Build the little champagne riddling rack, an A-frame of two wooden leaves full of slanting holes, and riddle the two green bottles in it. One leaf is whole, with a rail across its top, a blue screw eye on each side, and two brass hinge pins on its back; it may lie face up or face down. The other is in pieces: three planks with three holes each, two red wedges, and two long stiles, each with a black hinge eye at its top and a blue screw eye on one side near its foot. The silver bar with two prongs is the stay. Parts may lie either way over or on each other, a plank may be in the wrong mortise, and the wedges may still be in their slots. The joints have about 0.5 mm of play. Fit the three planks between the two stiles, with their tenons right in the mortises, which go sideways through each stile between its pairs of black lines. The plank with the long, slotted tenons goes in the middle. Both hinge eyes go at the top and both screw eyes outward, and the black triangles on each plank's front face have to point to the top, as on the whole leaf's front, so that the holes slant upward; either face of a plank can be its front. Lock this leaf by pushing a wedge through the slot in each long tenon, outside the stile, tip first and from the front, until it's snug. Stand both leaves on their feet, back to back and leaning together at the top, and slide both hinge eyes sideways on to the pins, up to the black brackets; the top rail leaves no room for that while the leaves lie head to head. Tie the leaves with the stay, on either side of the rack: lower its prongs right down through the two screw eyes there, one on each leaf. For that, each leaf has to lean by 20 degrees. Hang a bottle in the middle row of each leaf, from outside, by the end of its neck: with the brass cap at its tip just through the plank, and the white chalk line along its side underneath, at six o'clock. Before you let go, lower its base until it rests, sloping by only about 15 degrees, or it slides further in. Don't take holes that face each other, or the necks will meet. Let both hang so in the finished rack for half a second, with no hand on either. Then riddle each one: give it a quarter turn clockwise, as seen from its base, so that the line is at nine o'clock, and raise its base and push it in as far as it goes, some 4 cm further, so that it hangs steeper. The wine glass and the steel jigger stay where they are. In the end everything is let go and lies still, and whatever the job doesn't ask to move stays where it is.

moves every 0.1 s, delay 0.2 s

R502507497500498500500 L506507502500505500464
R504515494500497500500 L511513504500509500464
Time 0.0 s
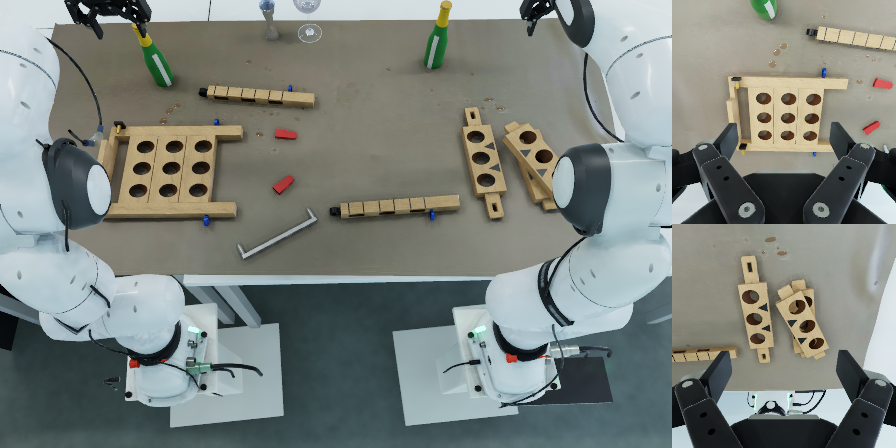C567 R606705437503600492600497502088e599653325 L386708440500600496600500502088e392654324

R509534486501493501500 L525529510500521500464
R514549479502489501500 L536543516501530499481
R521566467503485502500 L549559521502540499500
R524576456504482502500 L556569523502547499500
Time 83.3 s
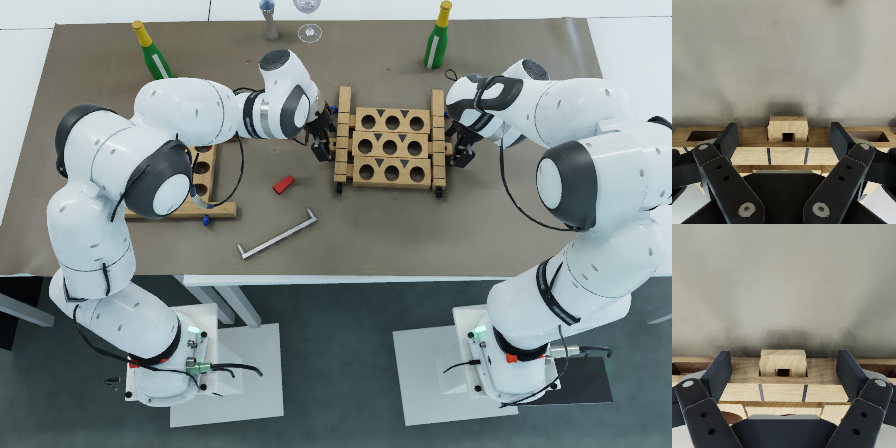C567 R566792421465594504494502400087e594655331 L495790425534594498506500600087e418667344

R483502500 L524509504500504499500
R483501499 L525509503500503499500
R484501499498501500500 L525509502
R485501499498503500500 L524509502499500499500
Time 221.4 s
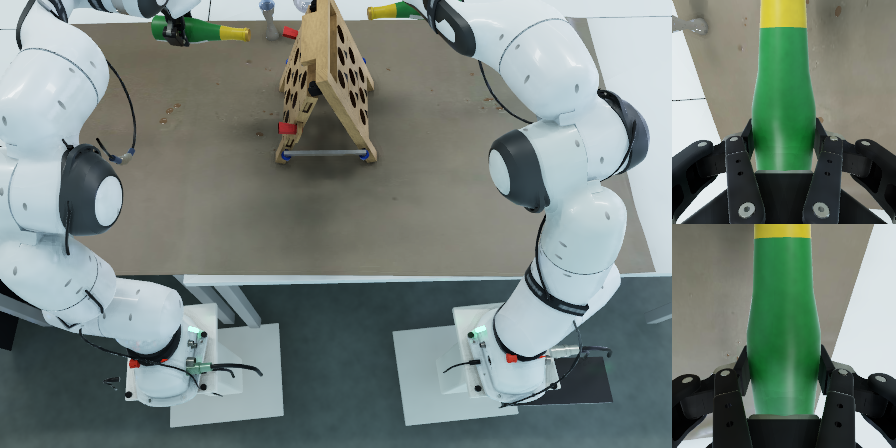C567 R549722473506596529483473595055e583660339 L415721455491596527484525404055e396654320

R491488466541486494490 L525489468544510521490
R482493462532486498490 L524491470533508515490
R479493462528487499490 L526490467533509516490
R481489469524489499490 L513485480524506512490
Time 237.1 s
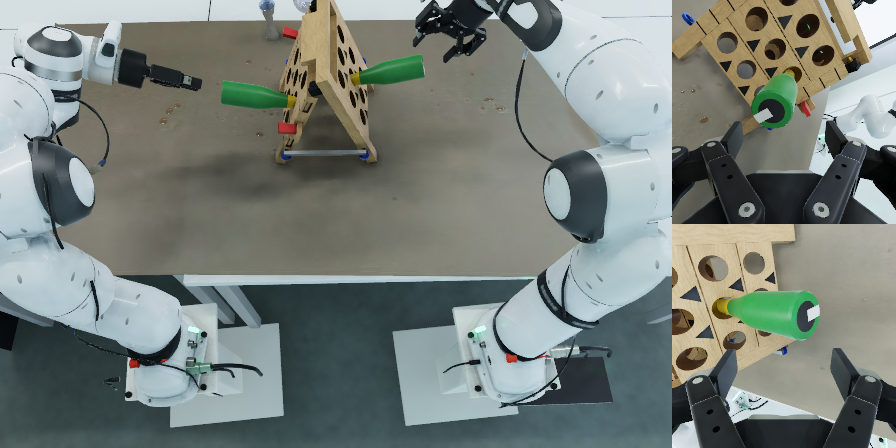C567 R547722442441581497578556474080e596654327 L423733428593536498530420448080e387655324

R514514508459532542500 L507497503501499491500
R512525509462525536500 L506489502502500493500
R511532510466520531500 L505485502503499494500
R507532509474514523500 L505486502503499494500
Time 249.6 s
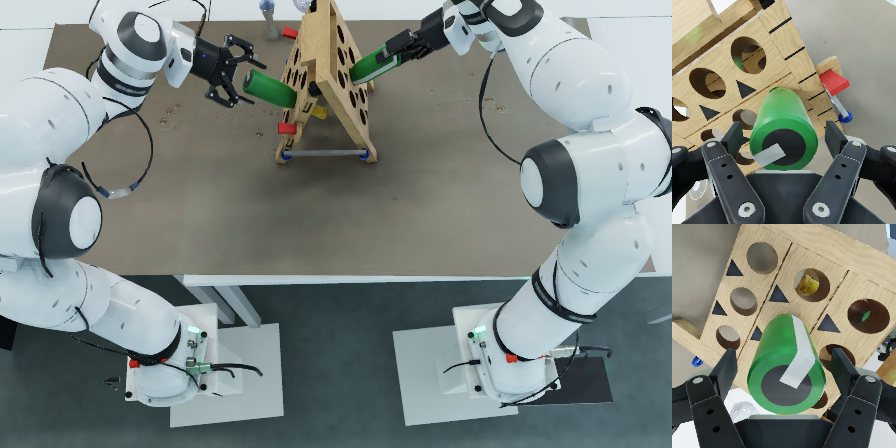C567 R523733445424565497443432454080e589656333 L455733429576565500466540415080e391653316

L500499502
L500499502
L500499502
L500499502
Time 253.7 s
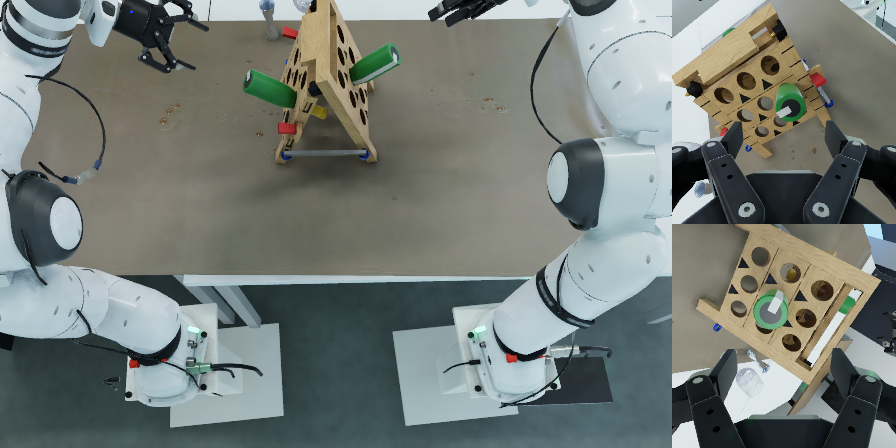C567 R547703446425566497443432453080e598654328 L430704429576565500466540415080e386652310

hold
hold
hold
hold
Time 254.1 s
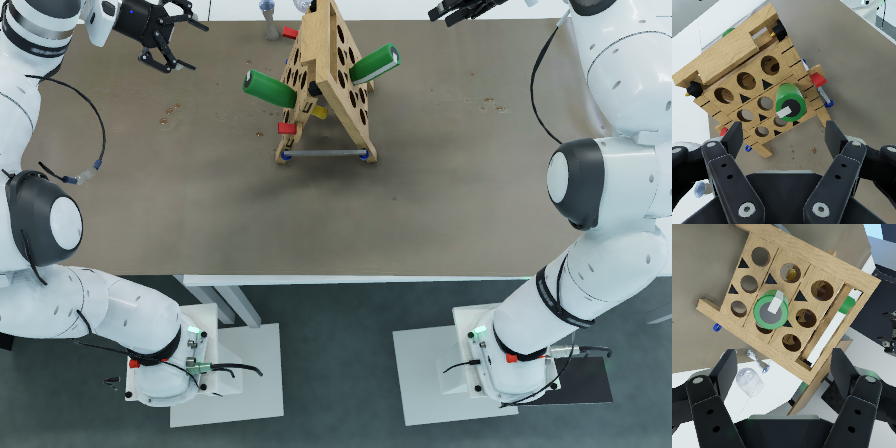C567 R547703446425566497443432453080e598654328 L430704429576565500466540415080e386652310

hold
hold
hold
hold
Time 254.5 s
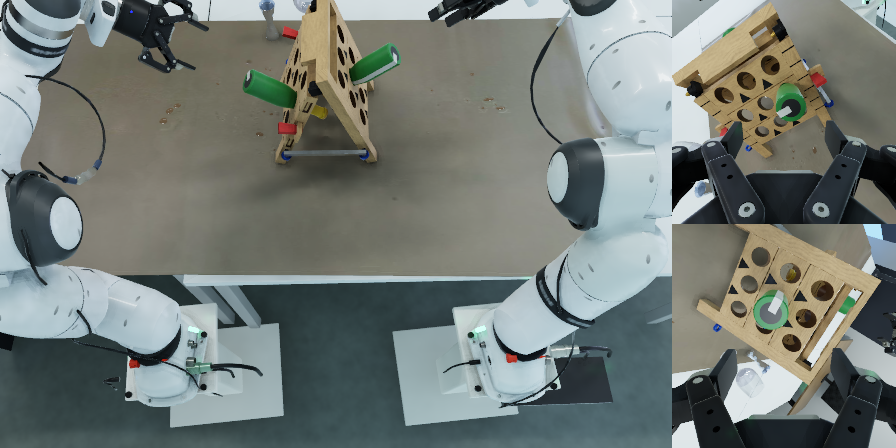C567 R547704446425566497443432454080e598654328 L430704429576565500466540415080e386652310

done
